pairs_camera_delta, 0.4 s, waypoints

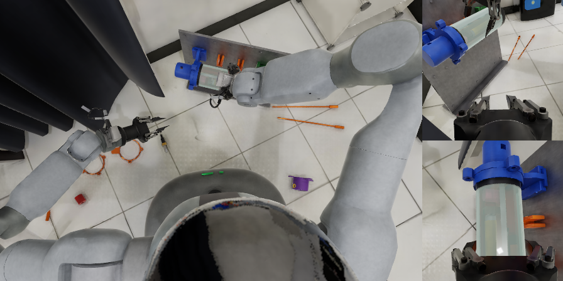R 52 -222 1014, -18 -27 94, 23 -95 -23, 81. L -170 -66 1017, 73 -29 63, 38 92 -2, 29. Camera 1268, 0 -18 -98

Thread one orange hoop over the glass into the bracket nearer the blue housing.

R: position x=+5 y=+10 z=-36 rotation rx=+0.2 ry=-0.1 rz=-0.1 grip=+15 | L: position x=-68 y=+58 z=+56 rotation rx=-15.7 ry=-10.1 rz=-21.3 grip=+1
